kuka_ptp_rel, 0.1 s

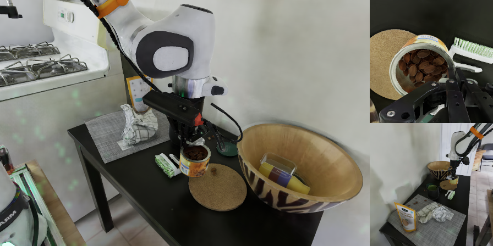R joints -11 -3 -4 -147 3 144 -24, 428 -111 145, -1 3 -100, -12 99 3, 6. Camera 92 -423 513, 61 58 -54, 71 -70 5

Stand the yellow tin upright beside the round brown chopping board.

PTP_REL {A1 -0.07, A2 -0.87, A3 0.12, A4 -2.28, A5 -0.29, A6 1.51, A7 0.33}
GRIP(0.0)
